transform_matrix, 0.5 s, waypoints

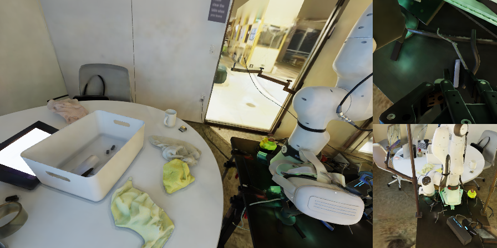R -101 185 130, 36 -11 -93, -72 -66 -20, 25. Camera 454 548 594, 5 -85 -53, -98 -15 14
matrix: 0.590 -0.722 0.361 -0.101 -0.742 -0.662 -0.110 0.185 0.319 -0.203 -0.926 0.130; gripper: 0.025

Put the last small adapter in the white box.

matrix: 0.590 -0.736 0.332 -0.112 -0.756 -0.648 -0.091 0.197 0.282 -0.198 -0.939 0.122; gripper: 0.026
